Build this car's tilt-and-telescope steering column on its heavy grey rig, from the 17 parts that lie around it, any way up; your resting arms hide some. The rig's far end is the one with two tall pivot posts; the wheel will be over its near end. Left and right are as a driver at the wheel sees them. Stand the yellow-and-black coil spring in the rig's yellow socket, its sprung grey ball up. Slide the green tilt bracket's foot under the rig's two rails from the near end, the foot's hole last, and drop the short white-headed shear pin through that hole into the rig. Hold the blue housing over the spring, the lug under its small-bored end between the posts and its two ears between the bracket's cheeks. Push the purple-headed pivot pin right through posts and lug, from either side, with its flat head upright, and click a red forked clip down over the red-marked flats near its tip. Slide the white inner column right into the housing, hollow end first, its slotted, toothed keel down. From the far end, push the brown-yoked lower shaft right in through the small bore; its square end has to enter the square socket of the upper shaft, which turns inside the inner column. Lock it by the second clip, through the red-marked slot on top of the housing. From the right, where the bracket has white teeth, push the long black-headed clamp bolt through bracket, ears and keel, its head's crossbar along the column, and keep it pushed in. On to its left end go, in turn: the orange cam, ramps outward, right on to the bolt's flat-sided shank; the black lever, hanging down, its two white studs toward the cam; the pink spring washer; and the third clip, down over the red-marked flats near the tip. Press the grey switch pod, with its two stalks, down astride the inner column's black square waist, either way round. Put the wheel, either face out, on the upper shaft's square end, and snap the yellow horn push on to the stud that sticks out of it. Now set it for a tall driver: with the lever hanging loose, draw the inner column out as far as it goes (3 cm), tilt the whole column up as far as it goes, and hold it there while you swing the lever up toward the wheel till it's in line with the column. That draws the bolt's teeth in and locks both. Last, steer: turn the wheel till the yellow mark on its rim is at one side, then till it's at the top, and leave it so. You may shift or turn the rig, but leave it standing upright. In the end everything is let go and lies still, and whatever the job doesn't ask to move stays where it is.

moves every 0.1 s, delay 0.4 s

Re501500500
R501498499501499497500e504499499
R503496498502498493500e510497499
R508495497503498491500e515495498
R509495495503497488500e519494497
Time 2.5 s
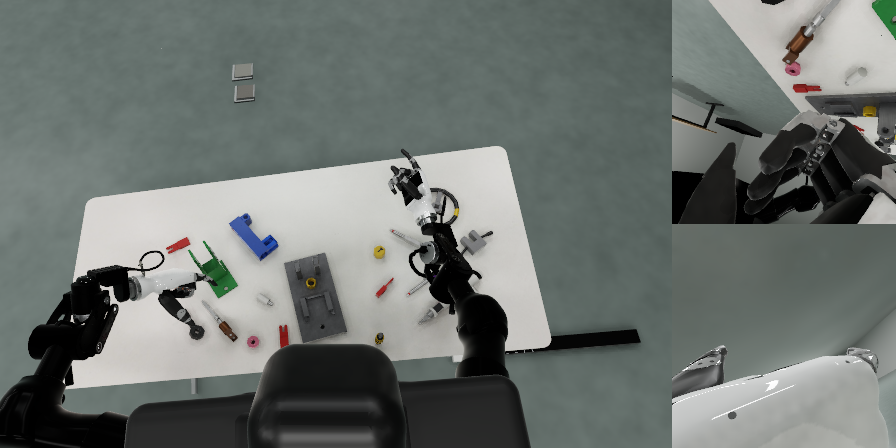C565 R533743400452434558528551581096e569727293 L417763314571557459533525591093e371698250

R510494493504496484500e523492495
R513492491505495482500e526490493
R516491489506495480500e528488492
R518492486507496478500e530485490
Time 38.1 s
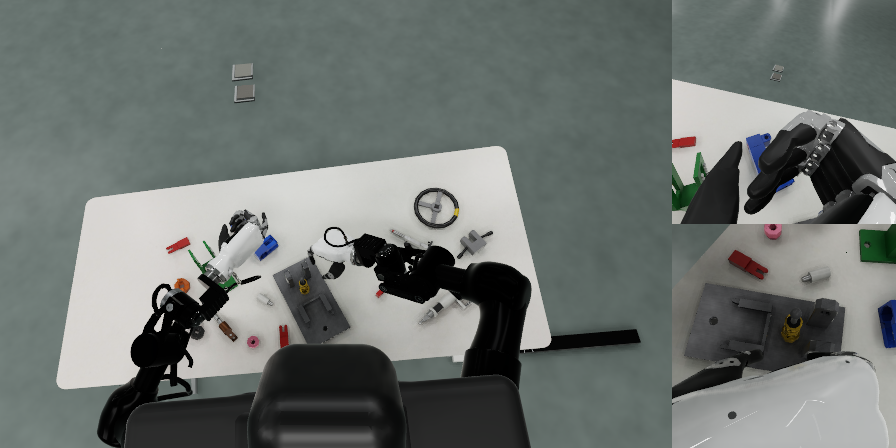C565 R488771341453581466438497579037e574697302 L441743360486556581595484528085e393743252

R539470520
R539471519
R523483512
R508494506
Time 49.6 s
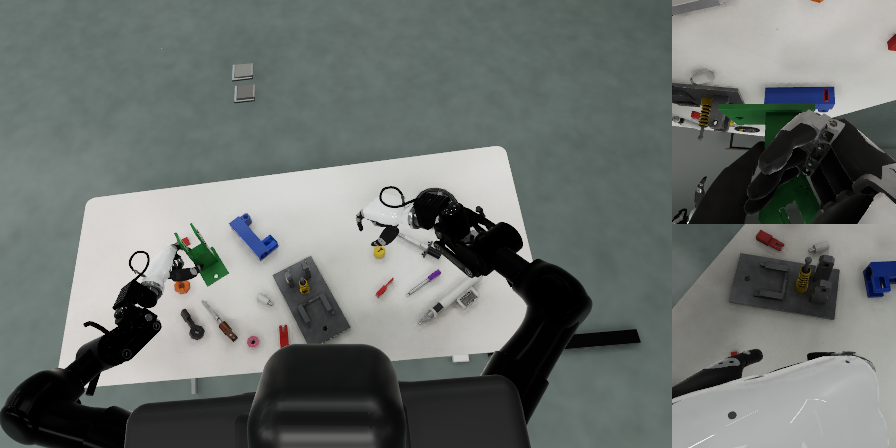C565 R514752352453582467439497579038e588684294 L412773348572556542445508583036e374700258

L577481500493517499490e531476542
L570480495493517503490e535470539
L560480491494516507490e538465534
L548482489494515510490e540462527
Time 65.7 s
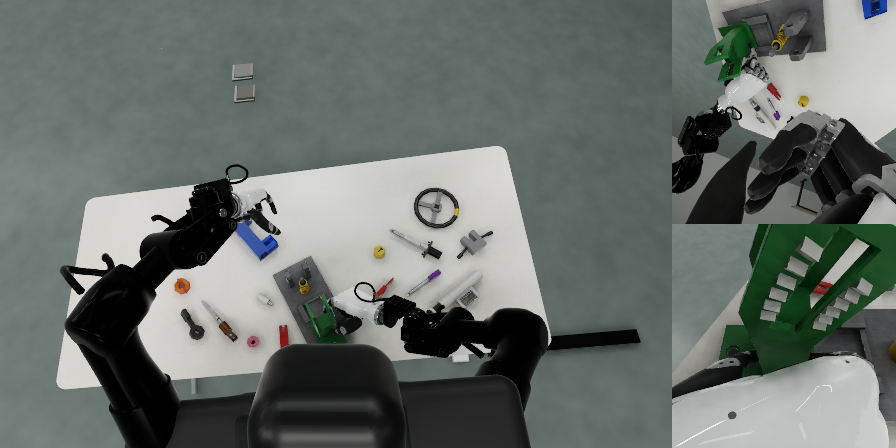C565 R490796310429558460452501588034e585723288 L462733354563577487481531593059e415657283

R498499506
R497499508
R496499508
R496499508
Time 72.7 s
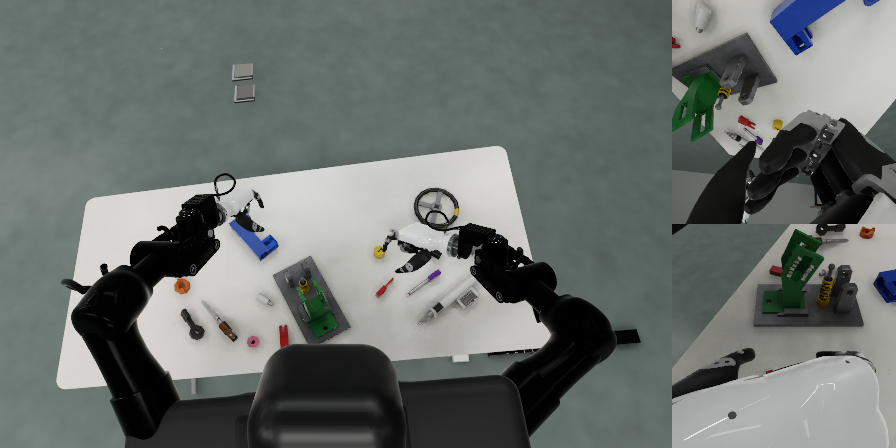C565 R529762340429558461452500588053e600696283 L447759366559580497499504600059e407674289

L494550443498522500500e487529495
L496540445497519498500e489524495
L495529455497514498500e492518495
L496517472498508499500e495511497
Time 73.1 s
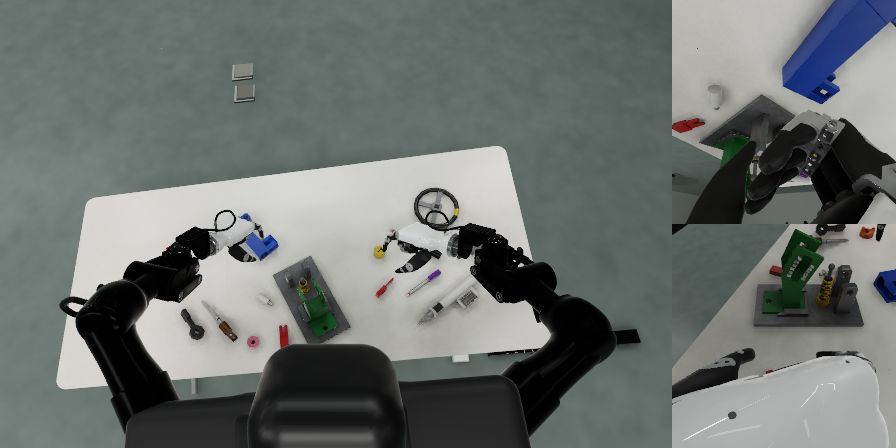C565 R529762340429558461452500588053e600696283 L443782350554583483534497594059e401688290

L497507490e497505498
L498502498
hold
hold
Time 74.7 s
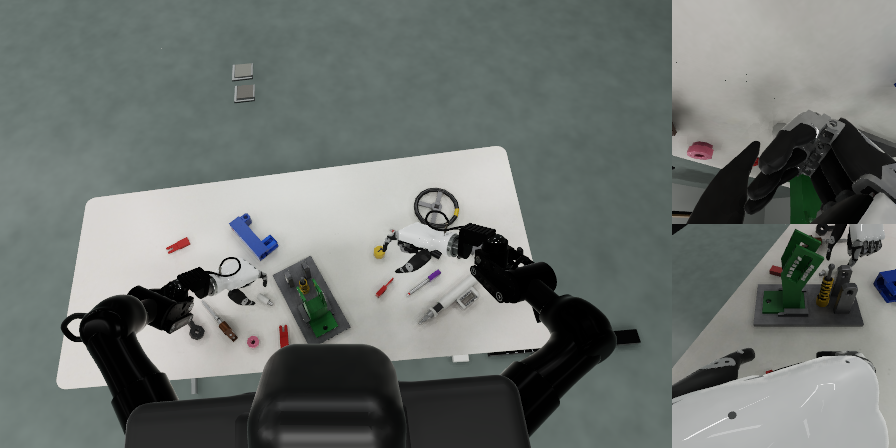C565 R529762340429558461452500588053e600696283 L444799330550582471551499586048e398698289

L502504499500500500477e495506496
L496504499499499501471
L498502500500500501479
L500500500500500500488
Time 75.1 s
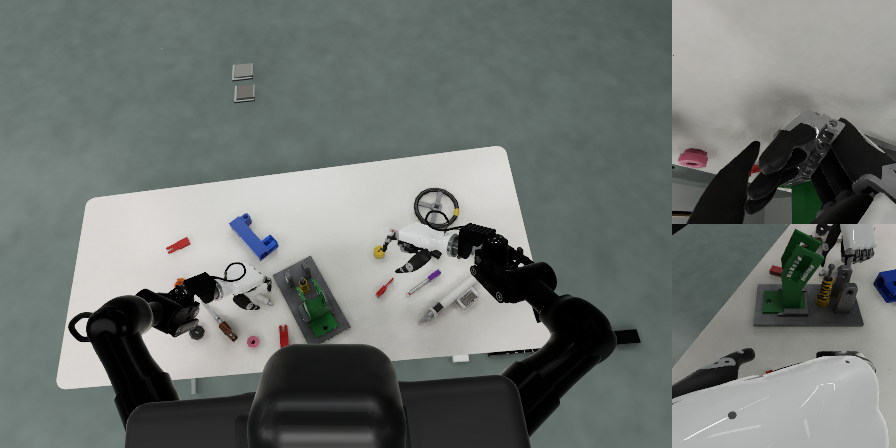C565 R529762340429558461452500588053e600696283 L447802329550581470552499585033e399700289

L500500500500500500488
L500500500500500500488
hold
hold
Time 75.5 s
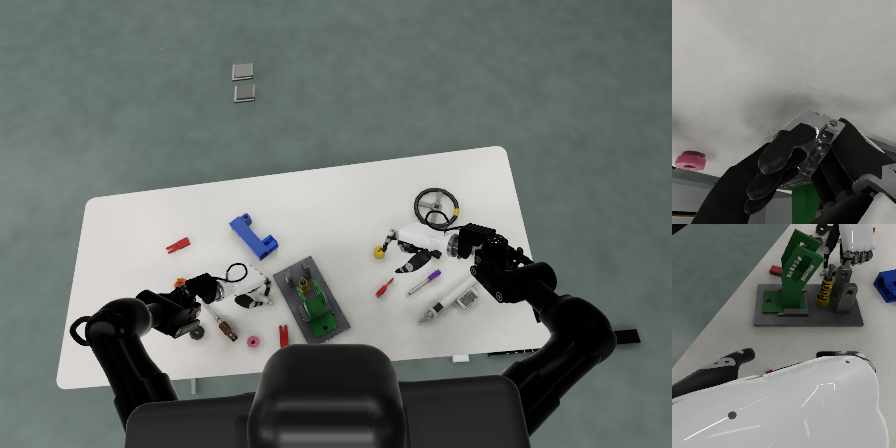C565 R529762340429558461452500588053e600696283 L446802329550581470552500586017e397699288

L500485500
L500470500
L499453504
L499445504
L499441506
L499440506
L499440505
L499441505
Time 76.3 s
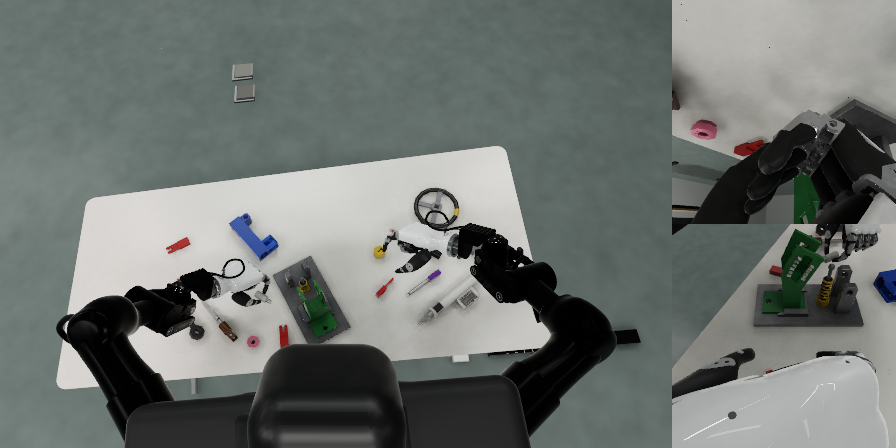C565 R529762340429558461452500588053e600696283 L446787327550581469552501585017e395688285

L500464504
L500486504
hold
hold
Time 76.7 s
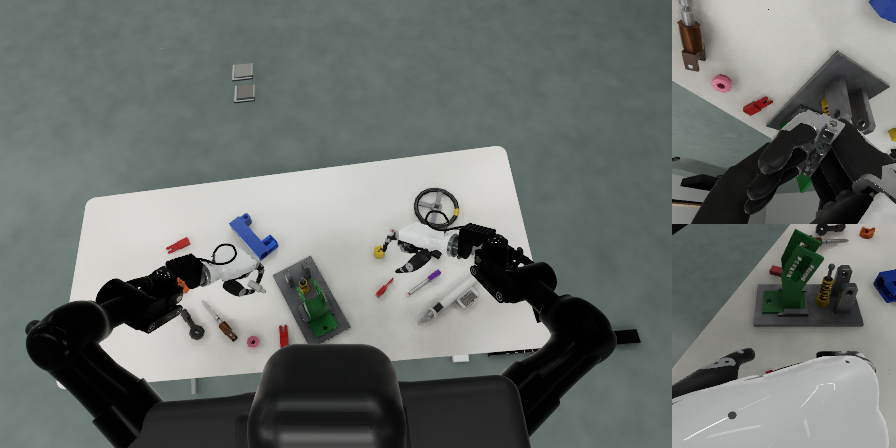C565 R529762340429558461452500588053e600696283 L446765328549581469552502586017e391674278

hold
L503499499500499499490e500500500
L510498497499498496490e499502500
L520496495497496491490e498506501
L529495493494494486490e497509502
L534494490492492483490e496512503
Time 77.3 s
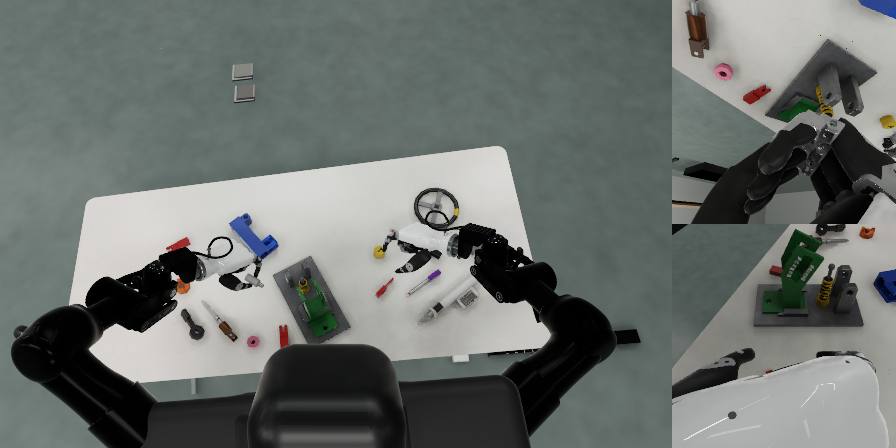C565 R529762340429558461452500588053e600696283 L446761328550581470551500586017e390671275

L537492487490490481490e495514502
L538489486488488480490e495515502
L536488487486486479490e494517502
L534487487484485479490e494519501
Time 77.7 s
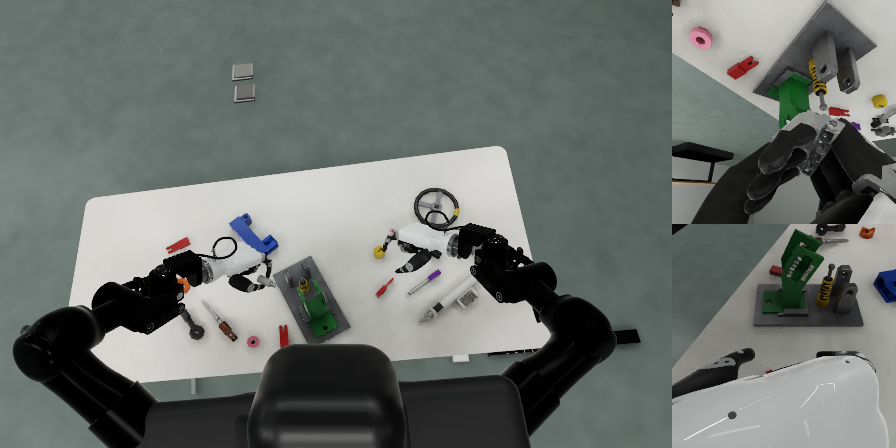C565 R529762340429558461452500588053e600696283 L456759327564570470545497589017e390673276

L529488487481484479490e494520500
L525490487479484480490e494520499
L520492487478484482490e494520498
L516495485477485483490e494519497
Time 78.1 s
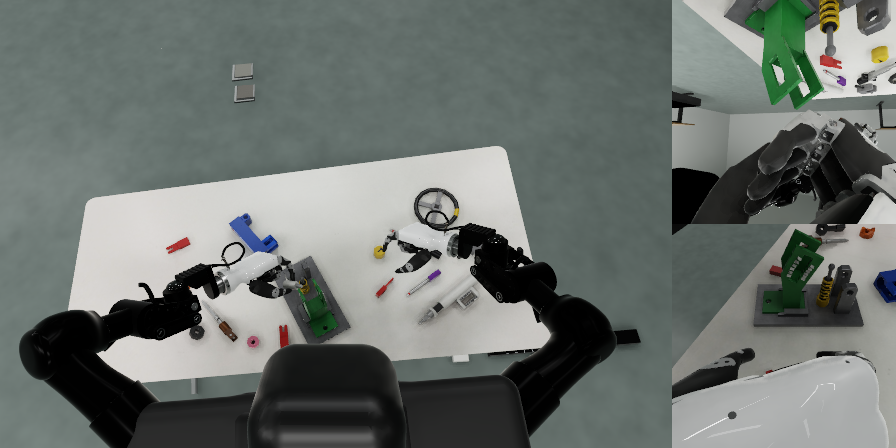C565 R529762340429558461452500588053e600696283 L474751322590537476524505597017e387680277

L513497484476486485490e494519497
L511499484476488487490e495518496
L508501483478489489490e495516496
L506503483480491491490e496514495
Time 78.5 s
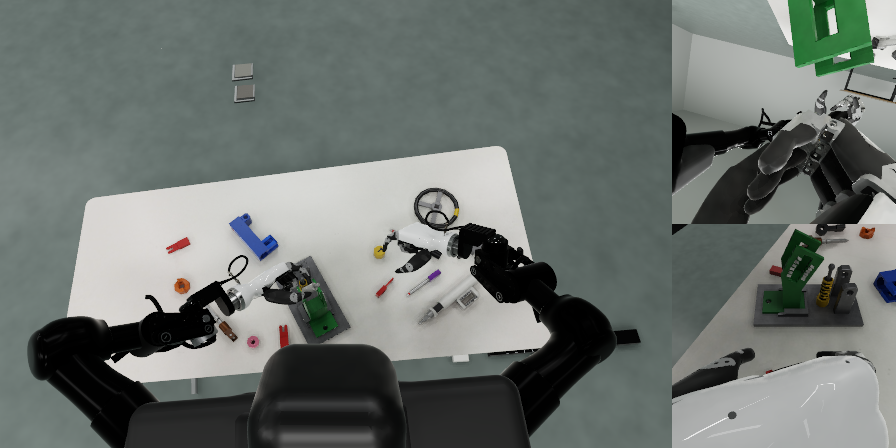C565 R529762340429558461452500588053e600696283 L483746318600505493505532595017e385688276

L505503484482493493490e496512495
L504503486485495495490e497510496
L503503488489496496490e498507497
L501502493493498498490e499505498
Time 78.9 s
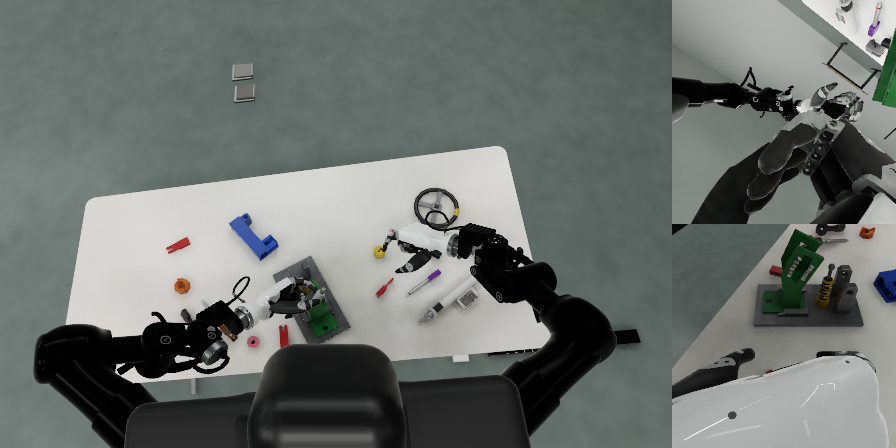C565 R529762340429558461452500588053e600696283 L487745312599489510498560580017e383694275

L501500497e499502499
hold
hold
hold
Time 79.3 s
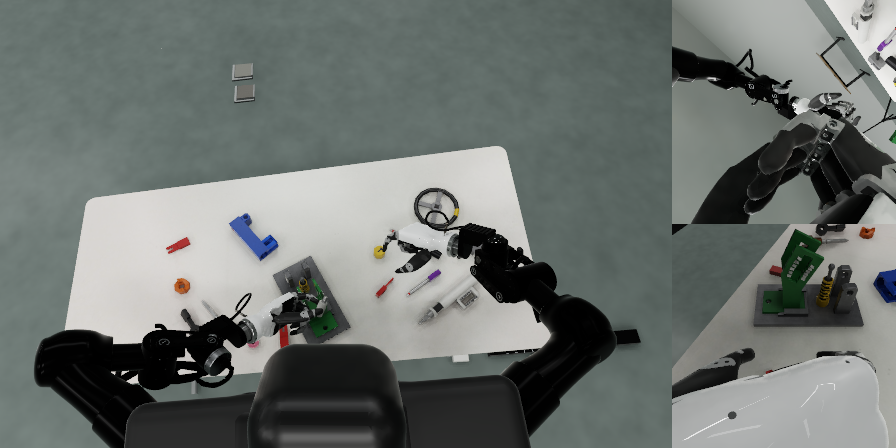C565 R529762340429558461452500588053e600696283 L488745308597486518497572569017e382697274

hold
L500501500499499500490e500502500
L501504500496498499490e500505500
L502509500491497497490e501509501
L503514500486495495490e502514501
L504518500482493493490e502519501
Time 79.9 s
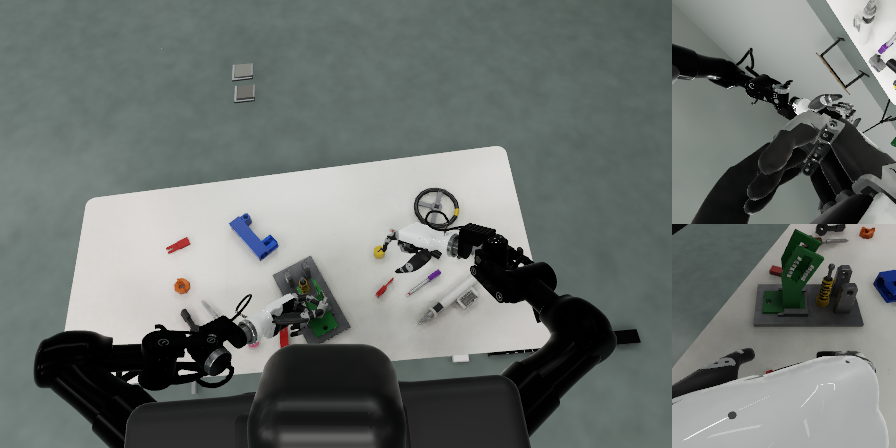C565 R529762340429558461452500588053e600696283 L488746308597486519497573568017e382698274

L506521498479492492490e503524500
L507523497475491490490e504527498
L508524495472489488490e504530495
L509525495470488487490e505533493
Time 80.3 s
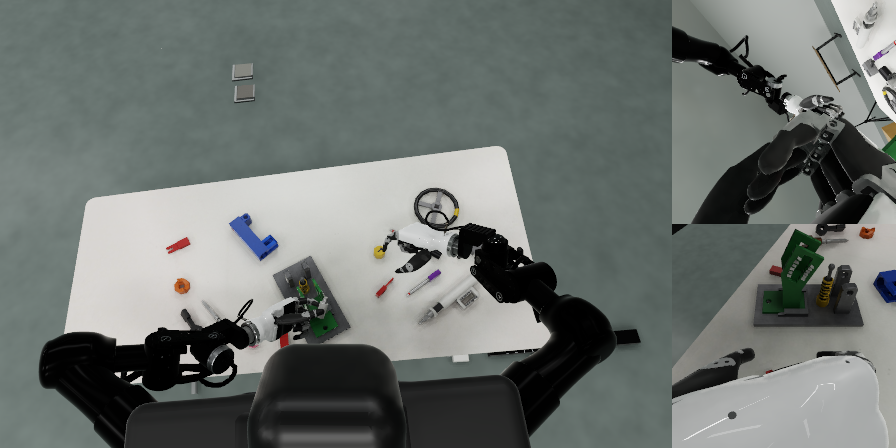C565 R529762340429558461452500588054e600696283 L488750308594484529498585553017e383703273

L510526494468487485490e506535489
L510525494466485483490e507536486
L510524494464484482490e508537482
L509523495464484481490e509536478
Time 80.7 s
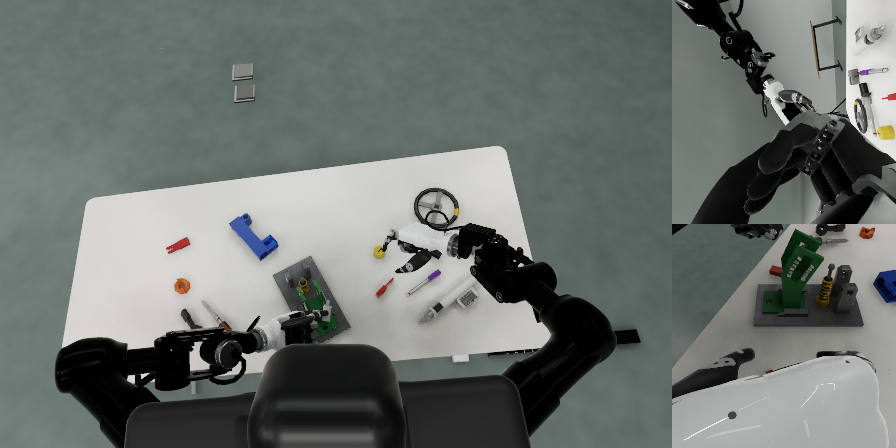C565 R529762340429558461452500588054e600696283 L491759308585485550508598516017e384714271

L507523495464482480490e510535475
L505523497465481480490e511532473
L502522498466481480490e512530471
L499522499467480480490e512527469
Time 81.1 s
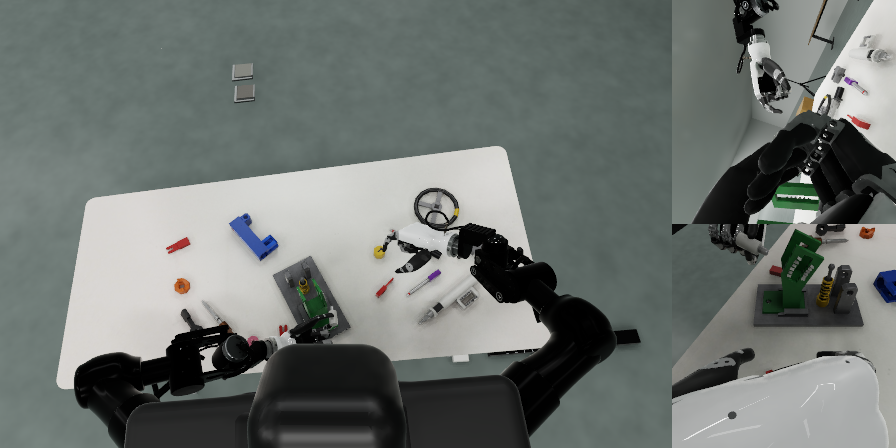C565 R529762340429558461452500588054e600696283 L495768307568497573534590472017e387728265

L496524499469480481490e512523468
L494524500471480482490e513520469
L492523500474481483490e512516471
L491522499477483485490e511513473
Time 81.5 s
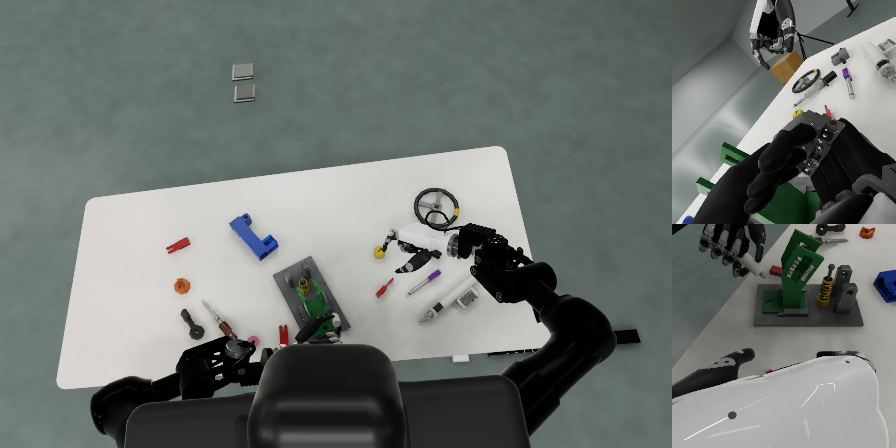C565 R529762340429558461452500588054e600696283 L495776308546521586568554450017e391740254

L490520498480485488490e510510476
L492517497484488490490e508507481
L494514497489491493490e506505486
L496508498494494496490e504503491
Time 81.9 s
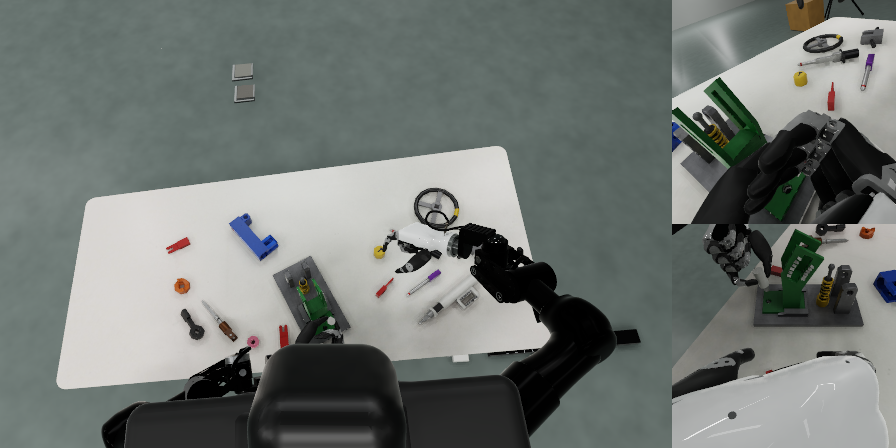C565 R529762340429558461452500588054e600696283 L491784309530545584590516459017e395746243

L499503499497498498490e502502496
hold
hold
hold
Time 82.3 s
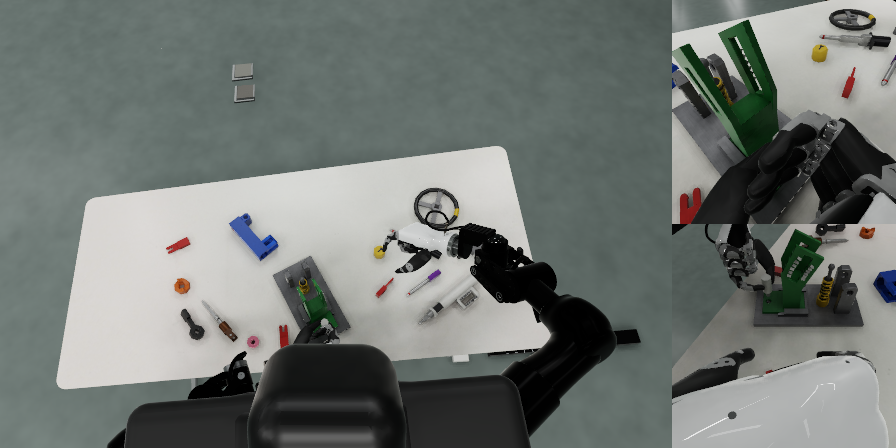C565 R529762340429558461452500588054e600696283 L488790308524556579596501470017e397749237

hold
hold
hold
L500502500
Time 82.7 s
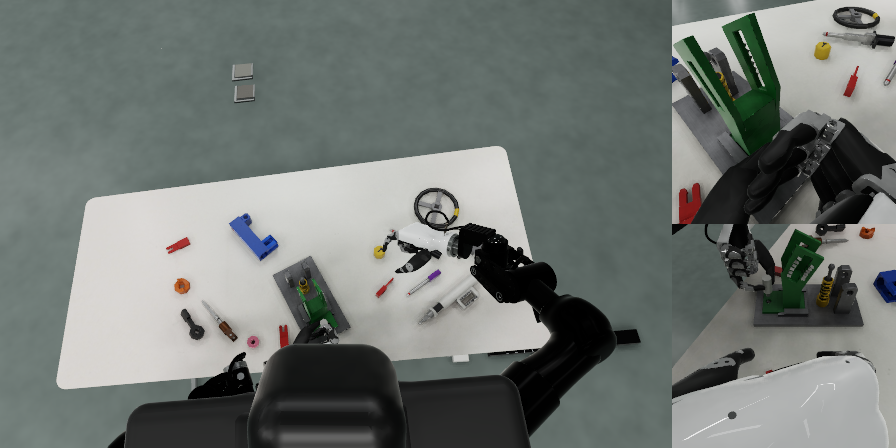C565 R529762340429558461452500588054e600696283 L488790309524557579596500471017e398749236

L501503500500500501490
L501503500
L501503500500500502490
L501503501
L501502501
L501503501
L501503500
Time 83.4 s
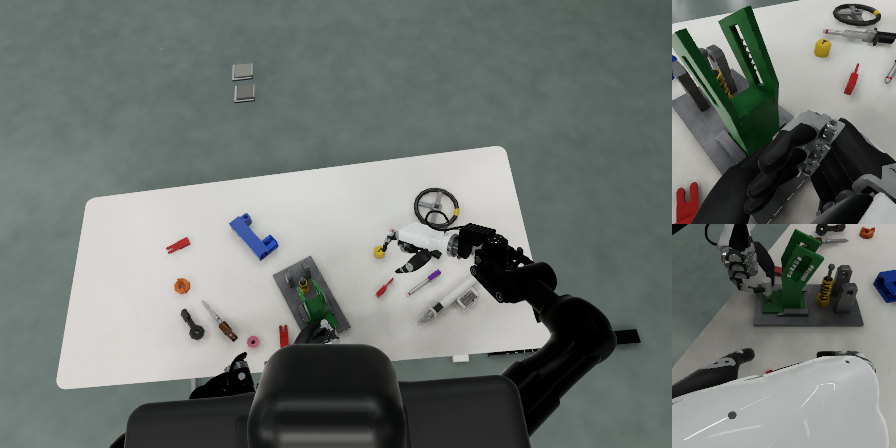C565 R529762340429558461452500588054e600696283 L488792308523558578596502471017e398749236

hold
L500501500
L501502500
L501502500
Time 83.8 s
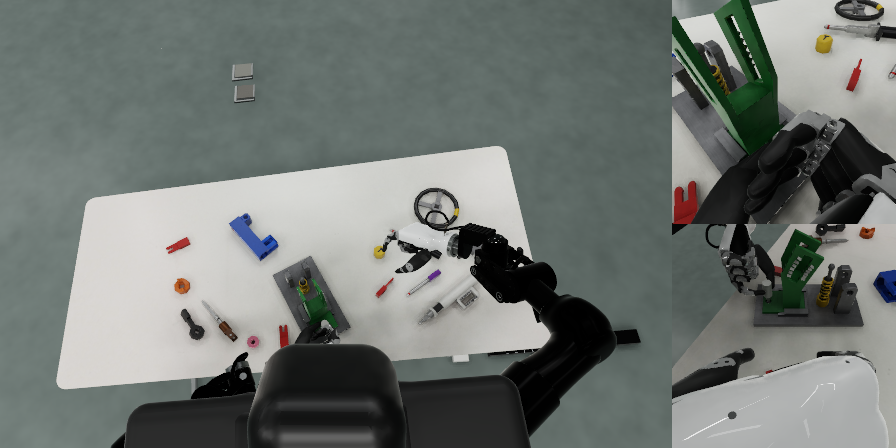C565 R529762340429558461452500588054e600696283 L488793309523558578596502471017e399750236

L501501501
L500501501
L500501500
L500502500
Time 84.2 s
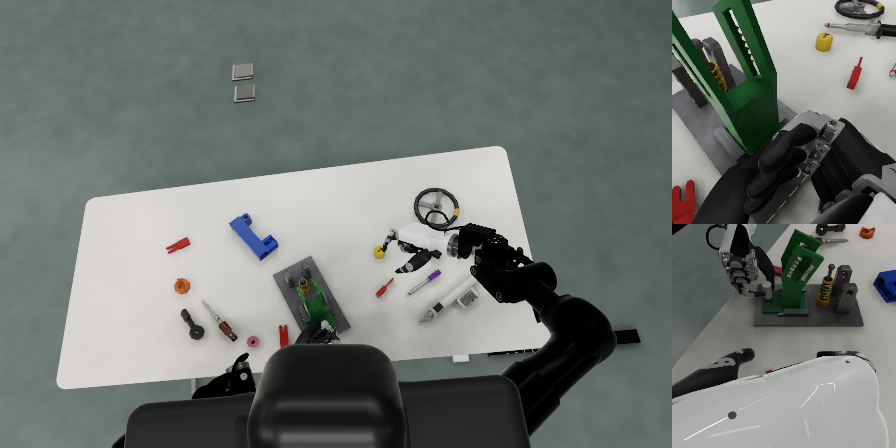C565 R529762340429558461452500588054e600696283 L488794308523558578596502471017e399750236

L500502500
L500502500
L500502500
L500502500
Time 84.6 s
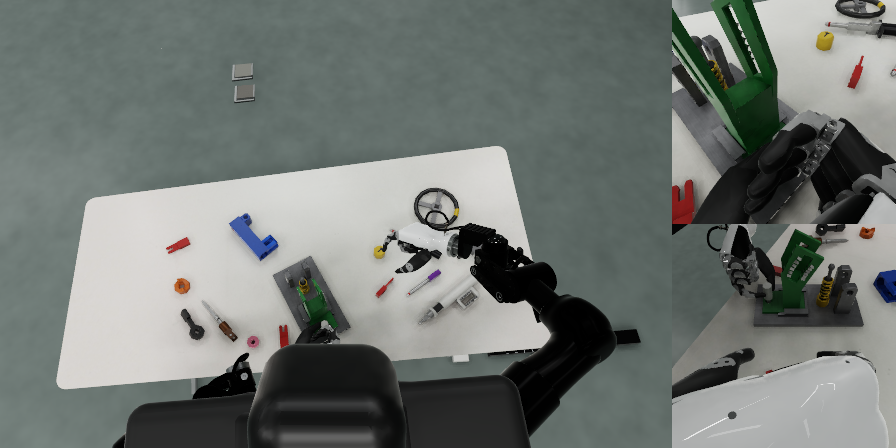C565 R529762340429558461452500588054e600696283 L488794309523558579596502471017e399750236

L500502500
L500502500
L500502500
hold
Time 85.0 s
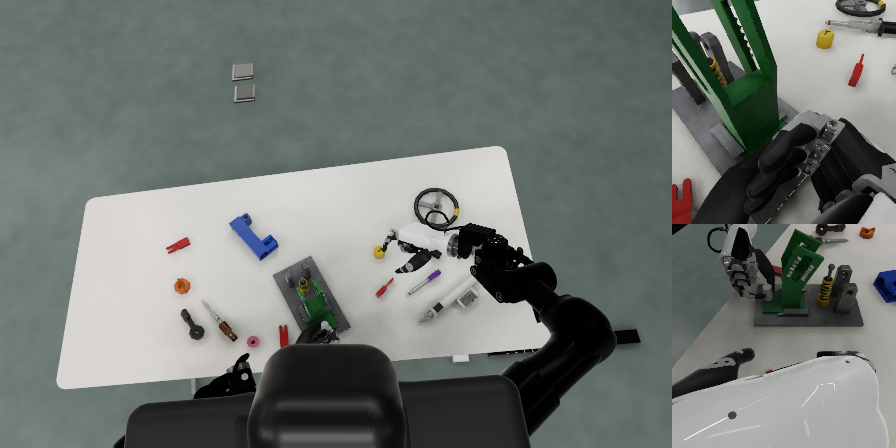C565 R529762340429558461452500588054e600696283 L488795308523558579596502471017e400750236

L500502500
L500502500
L500503500
L500503500
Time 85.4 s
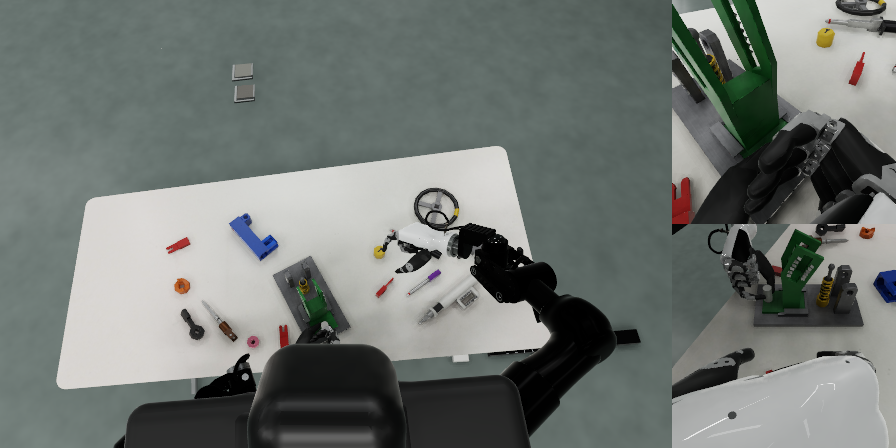C565 R529762340429558461452500588054e600696283 L488796308523558579596502471017e400750236

L500503500
L500503500
L500503500
L500500500
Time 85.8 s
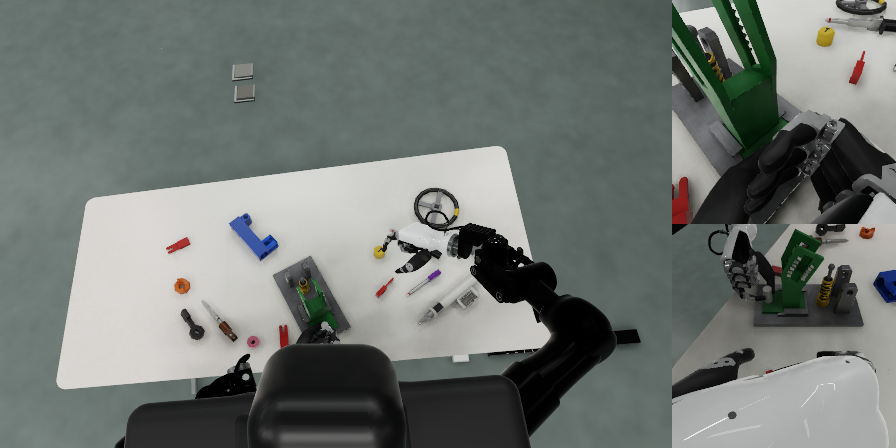C565 R529762340429558461452500588054e600696283 L488797308523557579596502471017e400750237

hold
hold
hold
hold
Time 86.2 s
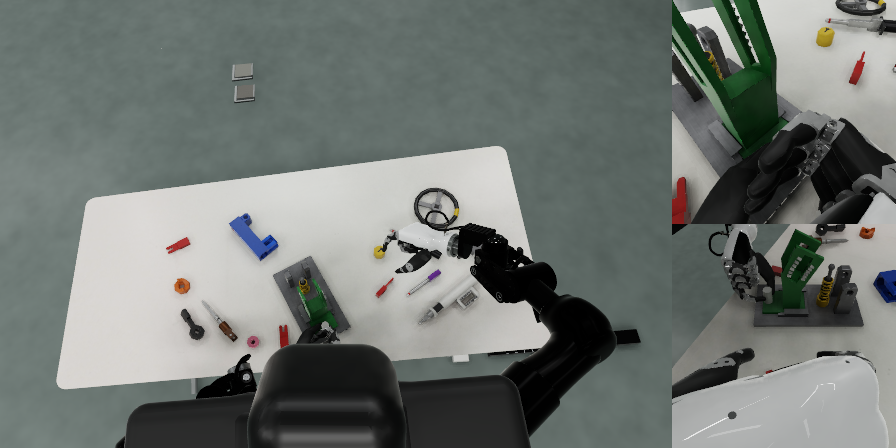C565 R529762340429558461452500588054e600696283 L488797309523557579596502471017e400750237

L500500500500500499528
L500500500500500499528
L500500500500500500518
L500500500500500500505
hold
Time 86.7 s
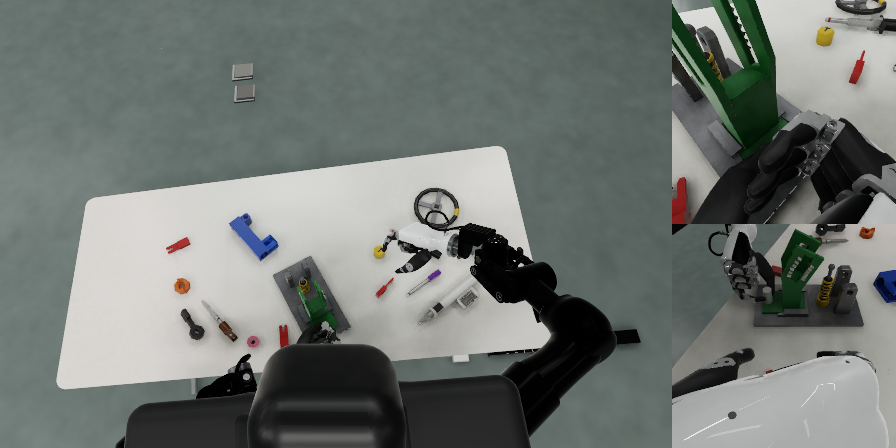C565 R529762340429558461452500588054e600696283 L488797309523557579596501471019e400750237

hold
hold
L494489490500500500525
L488479480500500500525
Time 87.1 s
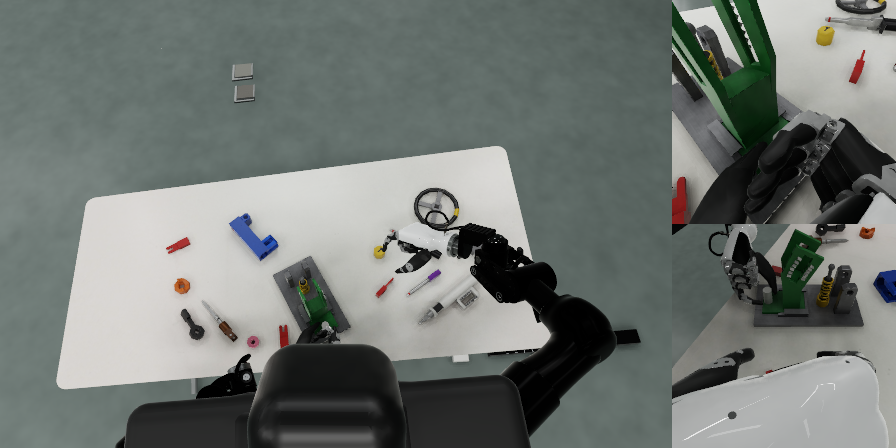C565 R529762340429558461452500588054e600696283 L488797308523557579596501471036e399750236

L480470489500500500513
L474464503
L483478504
L495495500
hold
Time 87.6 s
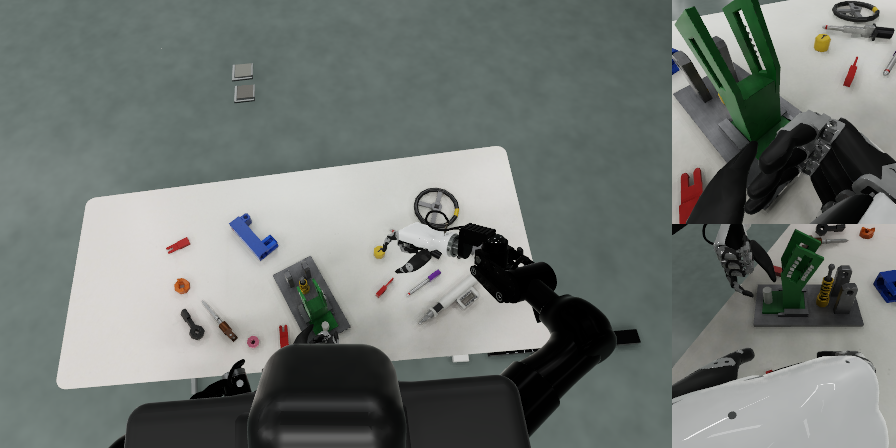C565 R529762340429558461452500588054e600696283 L484789305524557579596500471058e395747233

hold
L496501501499500501500e500500498
L485503504498500504500e499499493
L471506506496500506500e498497487
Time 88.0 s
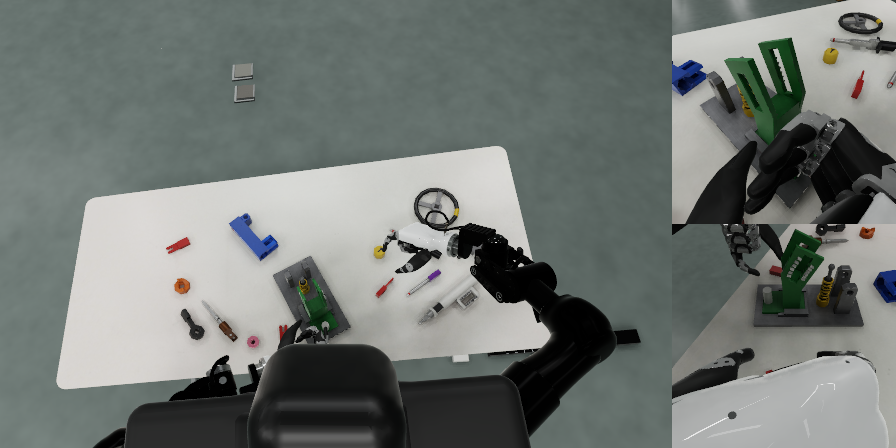C565 R529762340429558461452500588054e600696283 L480783306523557579596501471058e390743232

L462508504495500508500e498495483
L459507501495501509500e497494483
L464505497496501507500e498494485
L476504496497501505500e499496490
